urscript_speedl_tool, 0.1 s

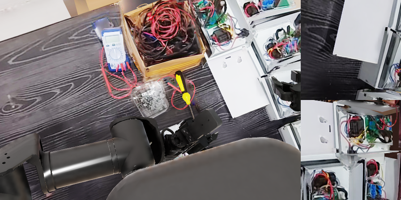R 350 719 233, -19 75 63, 96 0 29, 49. L 172 841 116, 65 69 32, 53 -10 -85, 30. Camera 939, 0 97 24, 100 0 0

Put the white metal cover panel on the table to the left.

speedl(in_tool([0.000, 0.000, 0.000, 0.00, 0.00, 0.00]), a=5) # right
rq_move(135) # right
speedl(in_tool([0.023, 0.005, 0.048, -0.16, 0.10, 0.29]), a=5) # left
rq_move(178) # left
